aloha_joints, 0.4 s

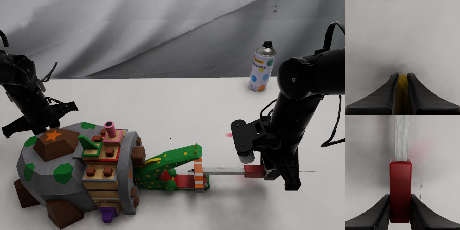R joints 19 104 -64 1 54 -70, 300 -194 53, -2 1 -100, 100 -3 -2, 20. L joints -1 124 -84 6 48 -36, 436 326 36, 14 11 -98, 55 -83 -2, 10. Camera 27 -15 471, 73 4 -68, 0 -100 -5
[-0.011, 2.157, -1.458, 0.108, 0.845, -0.635, 0.10, 0.326, 1.810, -1.112, 0.020, 0.940, -1.230, 0.20]

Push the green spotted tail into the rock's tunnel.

[-0.011, 2.157, -1.458, 0.108, 0.844, -0.635, 0.00, 0.373, 1.843, -1.117, 0.026, 0.914, -1.183, 0.08]
